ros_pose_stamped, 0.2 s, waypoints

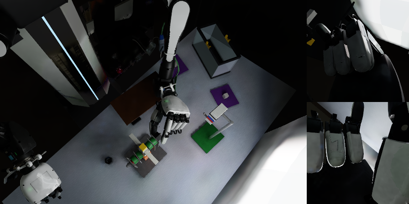R 326 -344 129, 0 10 -99, -100 4 1, 46, tips 39 103 69, 40 33 75, 23 74 8, 39 72 -5, 53 72 -17. L 452 52 174, 11 -99 -4, 71 5 70, 49, tips 29 -109 74, 30 -35 77, 19 -74 9, 32 -73 -5, 47 -73 -20. Camera 541 -50 857, -27 23 -93, 65 76 0
right_pose: {position: {x: 0.3258, y: -0.3440, z: 0.1287}, orientation: {x: -0.691, y: 0.721, z: 0.037, w: 0.034}}
right_gripper: {position: 0.0461}
right_thumb: {thumb_x: 0.0388, thumb_y: 0.1029, thumb_z: 0.0688}
right_index: {index_x: 0.0397, index_y: 0.0326, index_z: 0.0750}
right_middle: {middle_x: 0.0234, middle_y: 0.0738, middle_z: 0.0082}
right_ring: {ring_x: 0.0386, ring_y: 0.0718, ring_z: -0.0049}
right_little: {little_x: 0.0528, little_y: 0.0724, little_z: -0.0167}
left_pose: {position: {x: 0.4519, y: 0.0521, z: 0.1744}, orientation: {x: 0.648, y: 0.313, z: -0.231, w: 0.655}}
left_gripper: {position: 0.0491}
left_thumb: {thumb_x: 0.0287, thumb_y: -0.1091, thumb_z: 0.0735}
left_index: {index_x: 0.0302, index_y: -0.0347, index_z: 0.0770}
left_middle: {middle_x: 0.0195, middle_y: -0.0738, middle_z: 0.0088}
left_ring: {ring_x: 0.0320, ring_y: -0.0728, ring_z: -0.0048}
left_little: {little_x: 0.0473, little_y: -0.0727, little_z: -0.0199}

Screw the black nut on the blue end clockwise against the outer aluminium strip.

right_pose: {position: {x: 0.3257, y: -0.3438, z: 0.1285}, orientation: {x: -0.691, y: 0.721, z: 0.038, w: 0.035}}
right_gripper: {position: 0.0503}
right_thumb: {thumb_x: 0.0388, thumb_y: 0.1027, thumb_z: 0.0688}
right_index: {index_x: 0.0397, index_y: 0.0333, index_z: 0.0749}
left_pose: {position: {x: 0.4520, y: 0.0538, z: 0.1736}, orientation: {x: 0.651, y: 0.313, z: -0.229, w: 0.652}}
left_gripper: {position: 0.0578}
left_thumb: {thumb_x: 0.0285, thumb_y: -0.1101, thumb_z: 0.0737}
left_index: {index_x: 0.0300, index_y: -0.0337, index_z: 0.0772}
